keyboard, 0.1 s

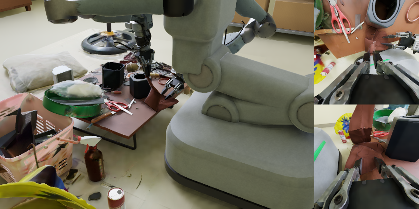R 35 695 1223, -66 39 -64, -70 -1 72, 37. L -40 548 1159, 10 99 1, 74 -8 67, 9. Camera 709, 0 52 86, 100 0 0

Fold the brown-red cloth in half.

R> x2 L> x9
